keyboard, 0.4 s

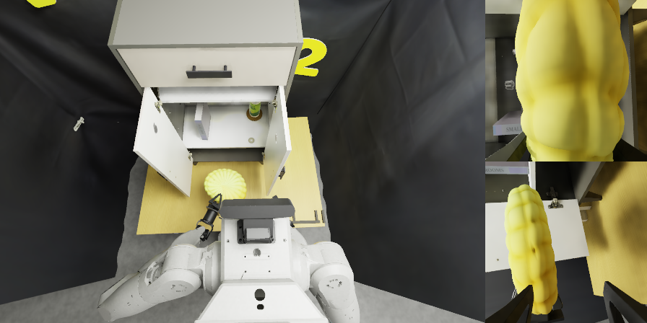R 44 1286 220, -75 26 60, 21 96 -16, 59. L -126 1264 250, 42 9 90, -4 100 -8, 50. Camera 1607, -1 94 33, 100 1 0

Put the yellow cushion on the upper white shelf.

R> d19 r2 w5 i1 e5 j1 x14 L> d4 r49 w15 q1 x32
